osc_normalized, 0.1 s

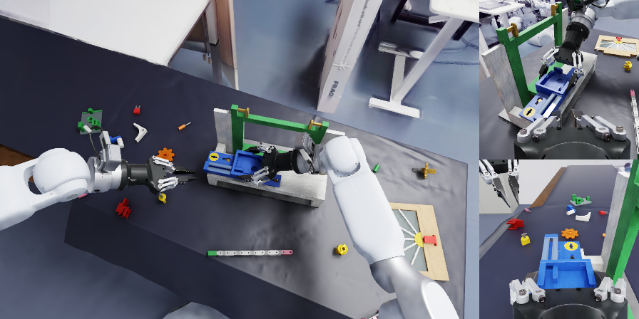R 554 68 106, -8 86 -51, 100 9 -1, 80. L 450 165 185, 46 -67 -58, -82 -57 0, 16. Camera 198 -45 898, 42 14 -90, 31 -95 0

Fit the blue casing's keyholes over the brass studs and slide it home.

[-0.005, 0.002, -0.011, 0.006, 0.002, -0.002, -0.49, 0.000, 0.000, 0.000, 0.000, 0.000, 0.000, 0.63]
